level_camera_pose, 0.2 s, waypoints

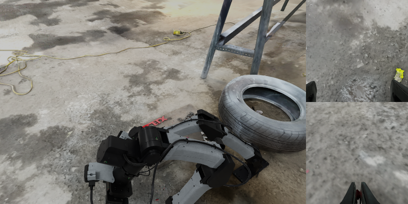R -166 876 683, -79 58 22, 27 0 96, 7. L -139 606 315, -55 83 -11, -20 0 98, 79. Camera 916, 0 63 78, 100 0 0
R458719421421558522527500596007 L465651329445583489480500598079

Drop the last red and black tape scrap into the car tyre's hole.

R473707426425561524531500595003 L465651329444582489481500598080
